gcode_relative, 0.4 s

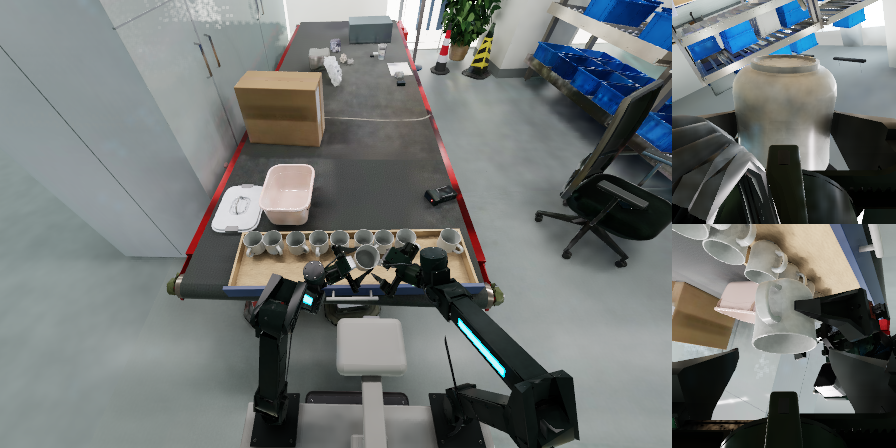R 360 -68 251, 61 65 -46, -78 57 -25, 88. L 406 -18 204, 43 -90 7, 83 43 35, 75. Camera -66 53 959, 64 3 -77, 1 -100 -3

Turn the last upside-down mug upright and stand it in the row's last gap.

T1 G91 G1 X-2.4 Y-0.2 Z-1.0 A-1.6 B-0.6 C0.2 S88.0
T2 G91 G1 X-2.1 Y0.1 Z-1.1 A1.3 B-1.8 C-0.7 S34.5
